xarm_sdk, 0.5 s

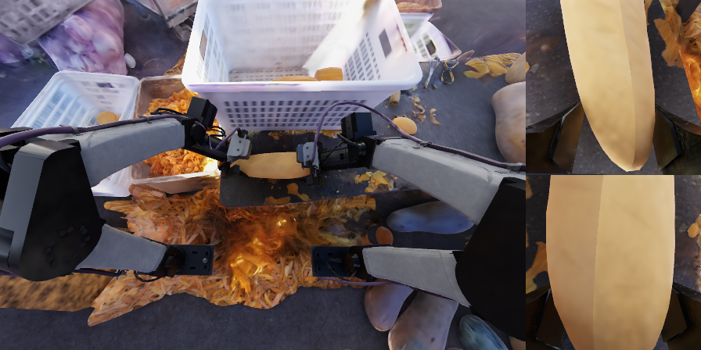R 280 -120 47, 9 78 -61, 97 6 22, 79. L 277 45 65, -13 -86 -50, -98 18 -6, 71. Camera 74 1 564, 32 0 -95, 1 -100 0
right.set_servo_cartesian([279.6, -119.9, 46.9, 160.4, -49.3, 108.5])
right.set_gripper_position(770)
left.set_servo_cartesian([276.8, 45.0, 65.1, -173.5, -59.9, -106.3])
left.set_gripper_position(689)

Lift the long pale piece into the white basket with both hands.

right.set_servo_cartesian([279.7, -119.9, 50.9, 159.1, -48.4, 109.2])
right.set_gripper_position(694)
left.set_servo_cartesian([293.8, 50.7, 55.6, -167.8, -54.7, -107.2])
left.set_gripper_position(847)
